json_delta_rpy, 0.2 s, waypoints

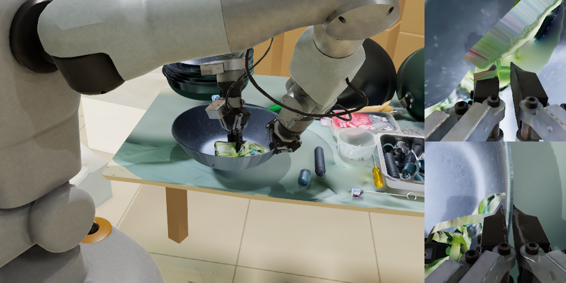R 519 -240 72, 39 44 -81, -9 -86 -51, 6. L 479 -154 56, -22 -27 -94, 9 95 -30, 10. Camera -386 -689 674, 71 50 -50, 58 -81 1

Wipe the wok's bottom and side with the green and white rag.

{"right": {"rotation": {"roll": -0.1, "pitch": -0.2, "yaw": 0.3}, "grip": 0.00}, "left": {"position": {"x": -15.1, "y": 12.2, "z": -0.6}, "rotation": {"roll": 3.0, "pitch": 2.6, "yaw": -0.9}, "grip": 0.00}}
